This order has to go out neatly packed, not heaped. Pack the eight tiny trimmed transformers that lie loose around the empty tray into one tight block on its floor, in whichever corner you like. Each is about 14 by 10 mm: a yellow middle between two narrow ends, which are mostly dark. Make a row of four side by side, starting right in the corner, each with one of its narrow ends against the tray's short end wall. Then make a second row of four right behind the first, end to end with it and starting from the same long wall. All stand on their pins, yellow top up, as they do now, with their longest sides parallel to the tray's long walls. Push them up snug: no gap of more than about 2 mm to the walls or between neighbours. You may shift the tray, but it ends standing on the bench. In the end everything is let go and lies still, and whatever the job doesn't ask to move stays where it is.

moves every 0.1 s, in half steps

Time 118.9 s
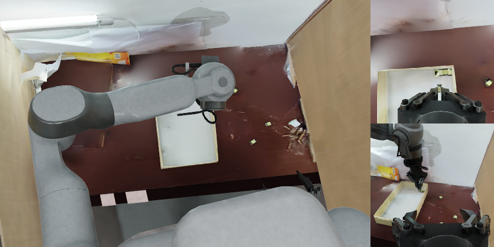C580 R556783266468551580593503535090e612667166 L510827327490598520599510504008e437722288

L500516502
L503514503502498498500
L502516500
L502518498
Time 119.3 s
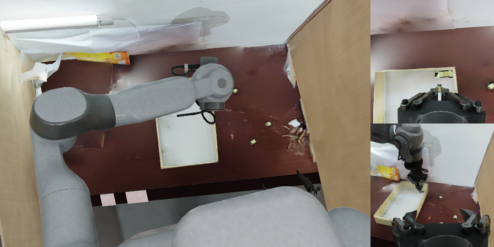C580 R556783266468551580593503535090e612667166 L510830328490597521599509505008e437724288

L502514500
L503508497e501516494
L503504497e499514494
L503502495
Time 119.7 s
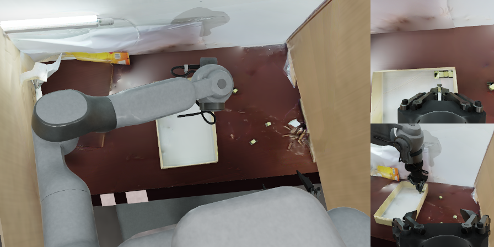C580 R556783266468551580593503535090e612667166 L510831328490597521599509505008e438726287

hold
hold
L502504502
L500508508
L502510511
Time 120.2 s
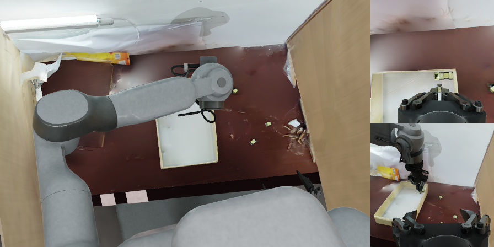C580 R556783266468551580593503535090e612667166 L510832329490597520599509505008e438726287

L502510511500498500500
L503510507
L501508504
L502504500e499516494
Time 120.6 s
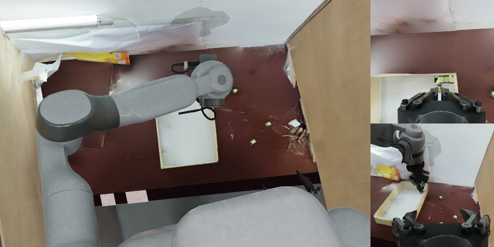C580 R556783266468551580593503535090e612667166 L510834331490597521599509506008e439727287

Le498516491
L502502498500500500506
L500500500500500500506
hold
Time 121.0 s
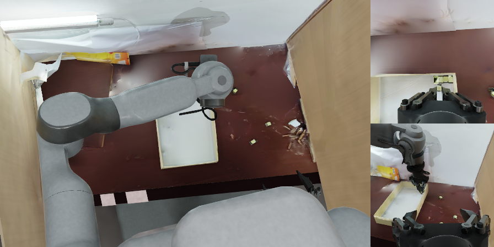C580 R556783266468551580593503535090e612667166 L510834331490597521599509506012e439729286

hold
hold
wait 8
L500486498
L503472495
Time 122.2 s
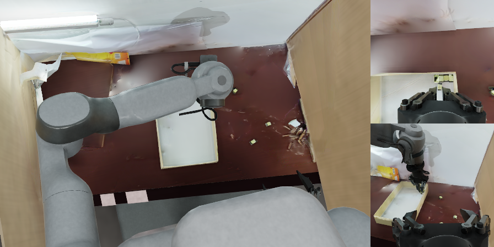C580 R556783266468551580593503535090e612667166 L510832330489597520599510506012e438728286

L508448492501508496512
L511432488501516494512
L529436480501526494508
L550446470502534492500
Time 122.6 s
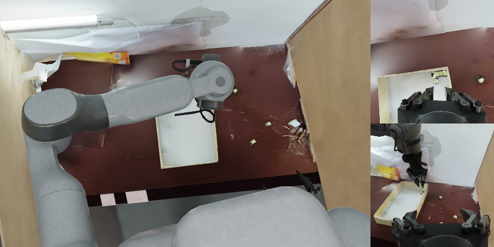C580 R556783266468551580593503535090e612667166 L512822328494598521600507495024e434723287

L563468463502534490500
L563482465504530493500
L556490467503524495500
L558492468505526495500
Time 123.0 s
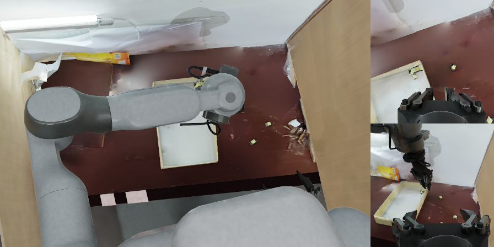C580 R556783266468551580593503535090e612667166 L526817320505597524596502472024e436721288

L561496464505530495500
L548498468503524495500
L541502470503524495500
L548504466506532493500
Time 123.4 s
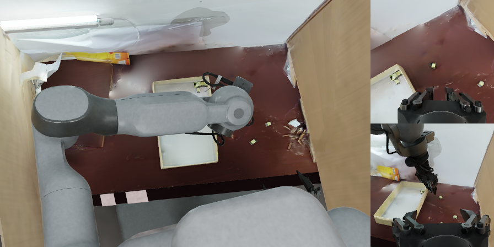C580 R556783266468551580593503535090e612667166 L536817315514596526589500454024e439721289

L553506456506536491500
L546508457506536491500
L540510460506536491500
L539510461506536491500
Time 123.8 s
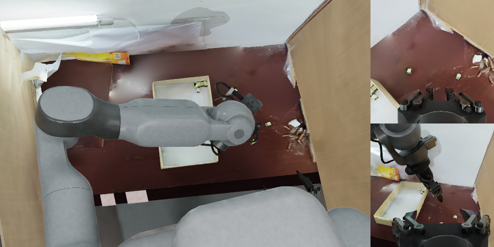C580 R556783266468551580593503535090e612667166 L545818307528593526573497432024e440721289

L536514467508536492500
L535518471510534492500e512484509
L529524480512532492500e516484510
L524524491514530493500
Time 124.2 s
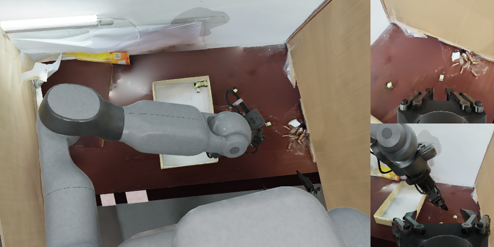C580 R556783266468551580593503535090e612667166 L552822302540588525554499416024e442720290

L513522497509520496500
L510518502504510499500
L511518506504508499500
L511516506504506499500
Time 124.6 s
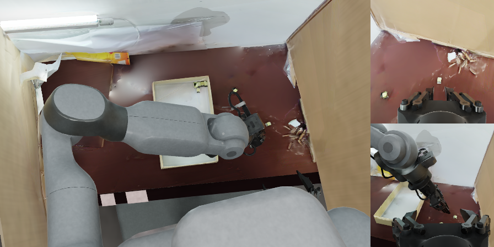C580 R556783266468551580593503535090e612667166 L554826303544586525546502411024e444721290

L506516501502504498500
L508514502500504498500
L507514504502506498500
L507514504502506498500
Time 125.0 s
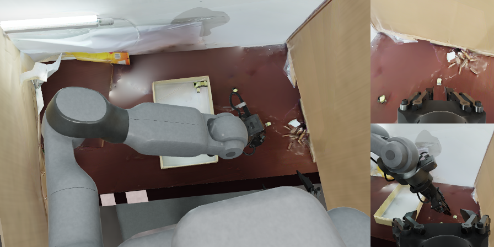C580 R556783266468551580593503535090e612667166 L556828303546585525543503410024e444723289

L506510501
L502504500
hold
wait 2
L511510505500504500500
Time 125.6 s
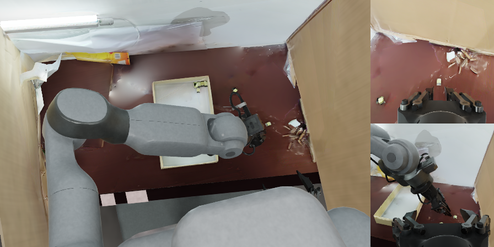C580 R556783266468551580593503535090e612667166 L556829304546585524541504409024e444725289

L519520508
L516522510500502500500
L515516507500504500500
L511512506
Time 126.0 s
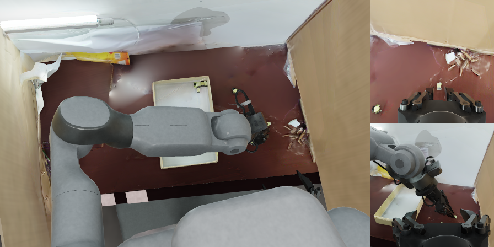C580 R556783266468551580593503535090e612667166 L559833305547585523538504408024e445732286

L509512504
L510514502
L510514502
L507514504
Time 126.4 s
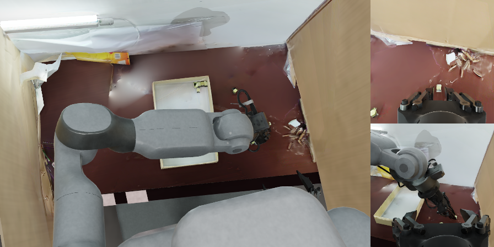C580 R556783266468551580593503535090e612667166 L561836306547585523538504408024e446737283

L505508503498498500484
L502502500498498500484
L502498500500500500489
hold
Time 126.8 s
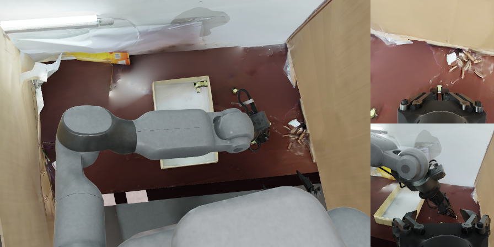C580 R556783266468551580593503535090e612667166 L561836306546586523539504408008e446738282

hold
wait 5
L485474493500498500500
L470448485498494502500
L458428485493486503500
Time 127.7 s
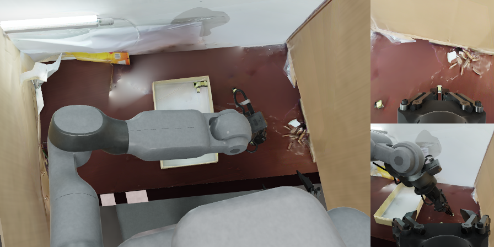C580 R556783266468551580593503535090e612667166 L556830304544587523543503410008e442736283

L456418486493478505500e463446520
L457436499492474507500e481446522
L459458507492472510500
L458476515490468510500
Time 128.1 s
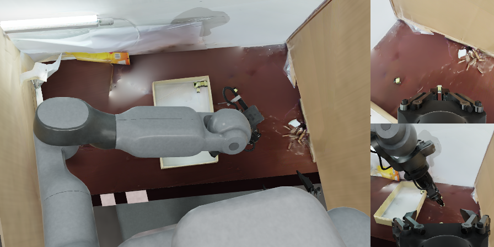C580 R556783266468551580593503535090e612667166 L547819304533591525560501420008e437729285

L466478517490468508500e501468515
L463486519492466508500e509454523
L463484527495468511500
L462492522494466511500
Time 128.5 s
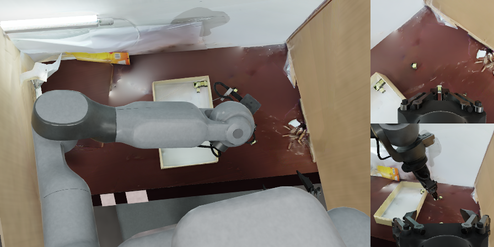C580 R556783266468551580593503535090e612667166 L539816308520595526578501438008e438724288

L465490527496466509500
L462494524498466508500e507482508
L460496524500464508500e504480509
L453498529502464509500
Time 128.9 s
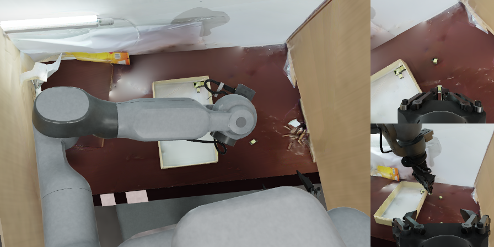C580 R556783266468551580593503535090e612667166 L531815313506596528591506460008e439722289

L453502527503464507500
L445508525505464505500
L443512524509466506500
L439518526511468505500e479500493
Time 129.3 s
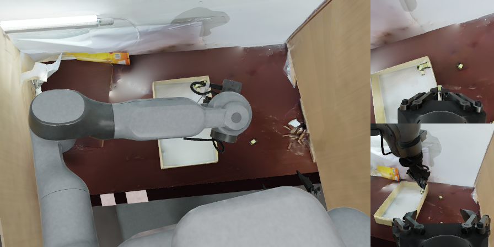C580 R556783266468551580593503535090e612667166 L520816318495594534598511485008e437723288

L439524526512470501500e475500492
L453518518508480500500
L468528515506486499500
L475536519506488499500
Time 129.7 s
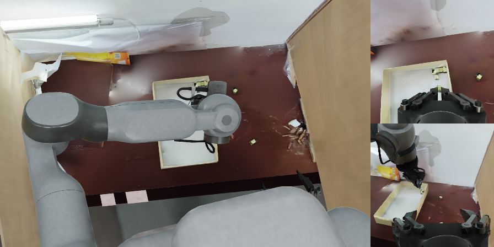C580 R556783266468551580593503535090e612667166 L513819322490592539599511499008e433724286

L469540518504488501500e497508495
L474530517504490501500e497504497
L481518510
L490518508
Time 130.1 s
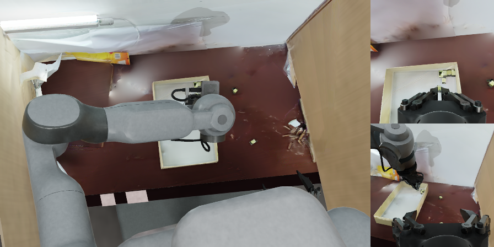C580 R556783266468551580593503535090e612667166 L508826326487590541599512505008e433726286

L494520509
L494520509
L496518507
L499516506
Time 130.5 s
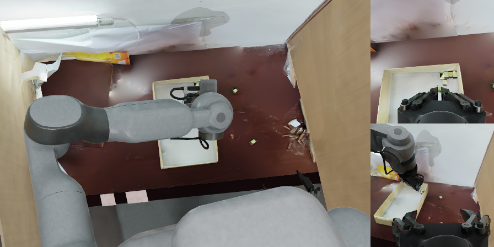C580 R556783266468551580593503535090e612667166 L508829327487590541599512505008e434727285

L497516505
L497516505
L497514503
L500508500
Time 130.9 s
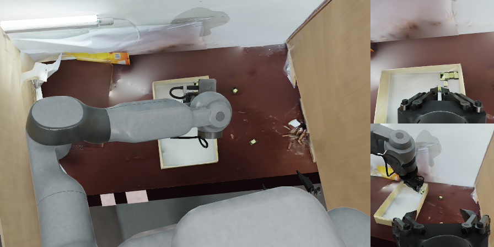C580 R556783266468551580593503535090e612667166 L507831328487590541599512505008e434728285

hold
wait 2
L498508510
L499512516
L496512518
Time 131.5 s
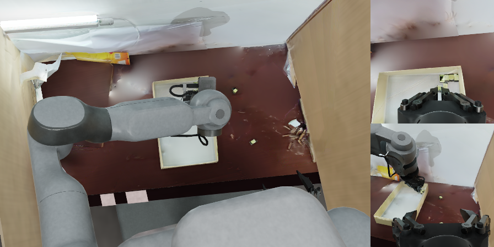C580 R556783266468551580593503535090e612667166 L507833330487591541599512505008e435728285

L498506510
L499504504
L503506503e502518492
L508504502e504520491
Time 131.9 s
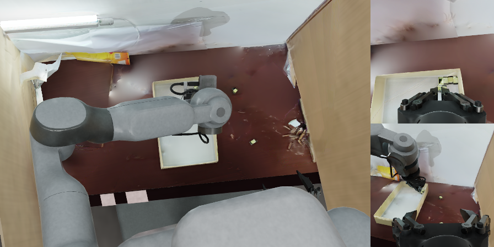C580 R556783266468551580593503535090e612667166 L508834331487590541599512505008e435730284

L510502500
L511500505
L512500503
L504500501500498500506
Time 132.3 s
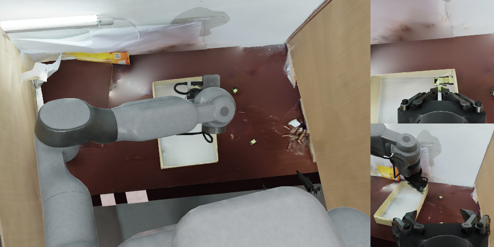C580 R556783266468551580593503535090e612667166 L510834332487590541599512505009e437731284

L500500500500498500506
hold
hold
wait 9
L501486494
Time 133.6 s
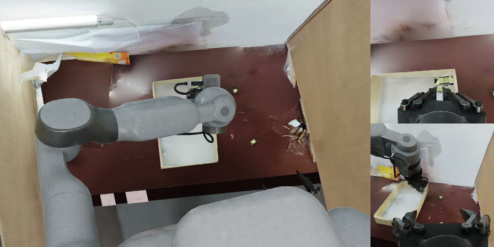C580 R556783266468551580593503535090e612667166 L510834331487590540599512506013e437731284

L503472488
L508452481498508500511
L509438475494514499511
L526438465492524498508
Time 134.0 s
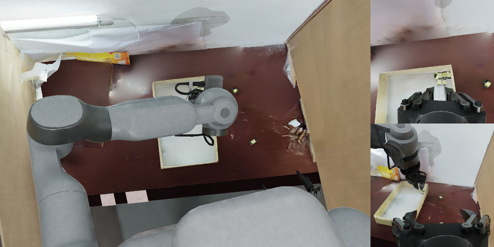C580 R556783266468551580593503535090e612667166 L512824326490592538599512499023e435727285

L541446454492532498500
L550466448492532498500
L554478450494530499500
L551486456495524497500
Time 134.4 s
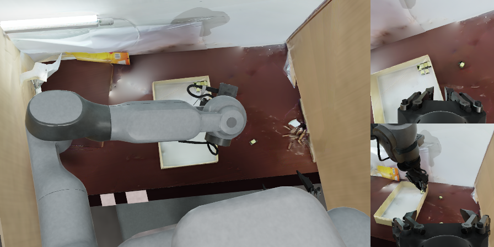C580 R556783266468551580593503535090e612667166 L521818317498594534597510477024e436723287

L547492453495526497500
L548494451495530497500
L539496461496524499500
L535498463497524497500
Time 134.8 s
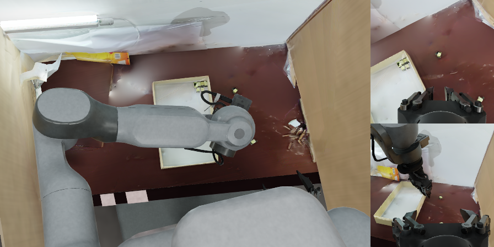C580 R556783266468551580593503535090e612667166 L529817309505595531592508462024e439723289

L541502452495532495500
L541506445493536494500
L536508448493536494500
L530512455495536495500e502506498
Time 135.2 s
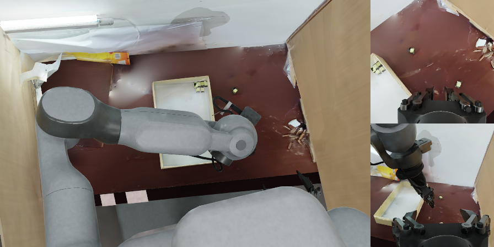C580 R556783266468551580593503535090e612667166 L538819298517596523578501438024e440722289

L528514457497534493500e502504498
L517510469499520496500
L511512478498520498500
L518516482499526496500
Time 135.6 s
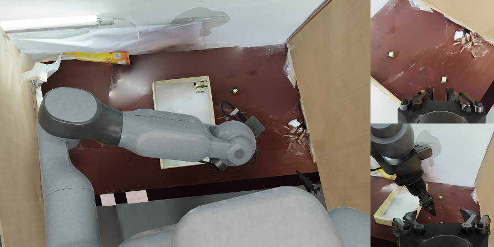C580 R556783266468551580593503535090e612667166 L543821292524595518568498426024e441723289

L511518486499522496500
L505518495500514498500e510478510
L502518502500508498500e512476511
L500516508502508498500
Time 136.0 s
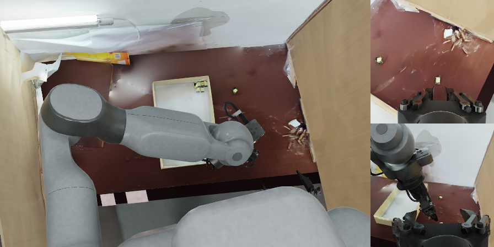C580 R556783266468551580593503535090e612667166 L545824290529595515558495419024e443720290

L499516506500506500500
L502514502500506500500
L503514503500506498500
L502514500500506500500
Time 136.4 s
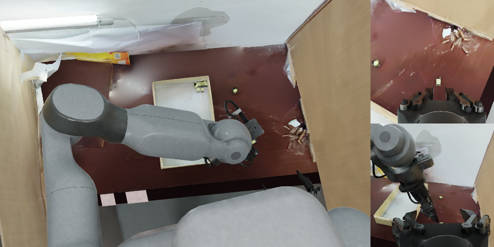C580 R556783266468551580593503535090e612667166 L546827291530594514554495416024e443720290

L498510502
L500504500
hold
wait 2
L506512501
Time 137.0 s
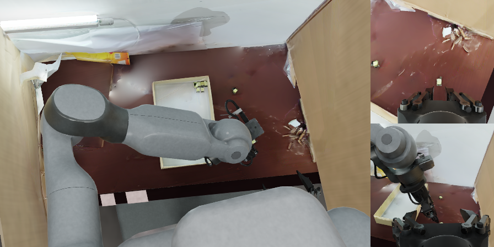C580 R556783266468551580593503535090e612667166 L546828291530594514553496416024e444722290

L511522505
L513524505
L511518506
L507516504
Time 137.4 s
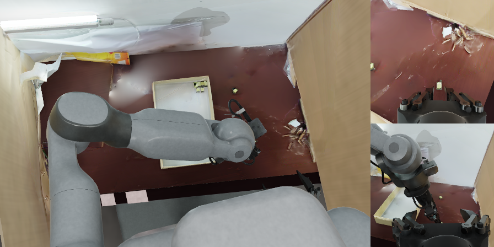C580 R556783266468551580593503535090e612667166 L548832292530594514553495415024e445728288

L505514503
L504514501
L506514501
L506514501
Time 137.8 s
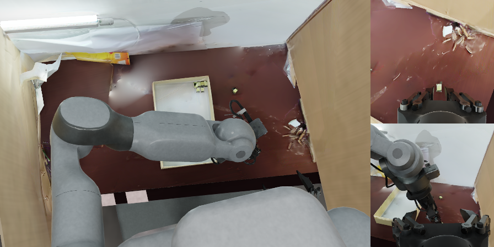C580 R556783266468551580593503535090e612667166 L549836293530594514553495416024e445732286

L504508501
L500502500500500500483
L500500500500500500483
L500500500500500500490
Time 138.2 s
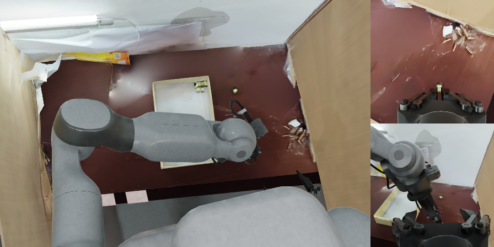C580 R556783266468551580593503535090e612667166 L549836293530594514553495416009e445732285

hold
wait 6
L489468495502506500500
L479436491502512502500
L469420499505524505500e494378548
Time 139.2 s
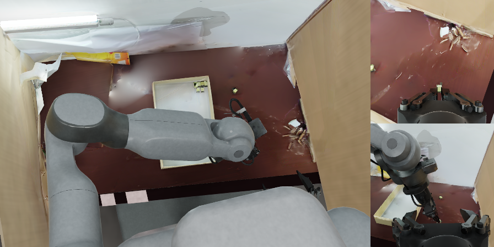C580 R556783266468551580593503535090e612667166 L547828291530595512548496412009e443725288

L462424506507536508500e498360547
L455446519508540508500
L453468527509538506500
L450482530507538506500
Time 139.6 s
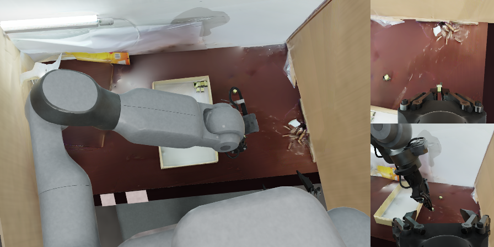C580 R556783266468551580593503535090e612667166 L540819294529595509525502403009e442704294

L452484534507538506500
L448490540509536506500
L452492543509536504500
L452496541507536504500
